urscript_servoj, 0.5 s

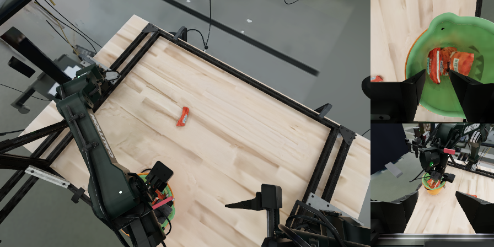R joints 28 68 73 -43 1 0, -154 -148 327, -36 72 -60, 89 45 -1, 79. L joints -26 135 129 -80 -3 -24, -210 31 130, -1 -10 -99, -100 6 0, 44. Camera -119 -28 703, 24 16 -96, 54 -84 0
servoj([0.4919, 1.1803, 1.2760, -0.7486, 0.0203, 0.0025]) # right
rq_move(3) # right
servoj([-0.4603, 2.3565, 2.2601, -1.3918, -0.0516, -0.4155]) # left
rq_move(113) # left

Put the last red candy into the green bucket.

rq_move(0) # right
servoj([-0.4519, 2.2063, 2.1692, -1.3486, -0.0798, -0.3673]) # left
rq_move(73) # left
